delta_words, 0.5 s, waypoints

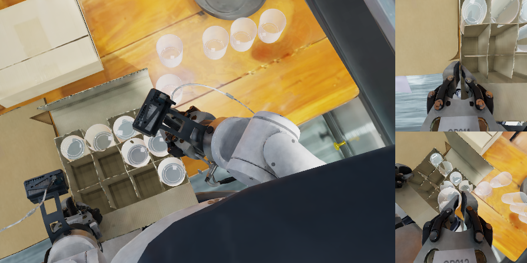R -59 952 177, -63 72 29, 44 3 90, 4. L -226 1043 39, -18 85 50, 94 0 35, 2. Camera 1115, 0 98 17, 100 0 0

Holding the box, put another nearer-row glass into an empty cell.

R left 2 down 14 away 4 tipaway 0 close 4 L right 0 tipaway 0 close 2
